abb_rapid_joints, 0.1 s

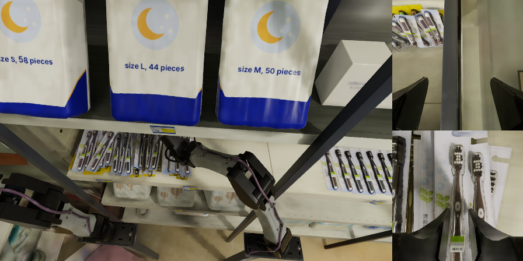R joints 54 124 89 -16 28 41, 360 83 43, 71 17 -68, 11 -99 -13, 26. L joints 91 93 89 -86 29 -89, 108 590 214, 49 0 -87, 0 100 0, 87. Camera -110 -17 912, 55 3 -84, 7 -100 2
T_ROB_R: MoveAbsJ [53.8,123.8,89.0,-16.3,28.3,40.6], vmax, fine, tool0;
T_ROB_R: g_MoveTo 25.5;
T_ROB_L: MoveAbsJ [91.0,93.0,88.5,-86.4,28.9,-88.5], vmax, fine, tool0;
T_ROB_L: g_MoveTo 87.0;

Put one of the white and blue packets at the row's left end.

T_ROB_R: g_MoveTo 25.6;
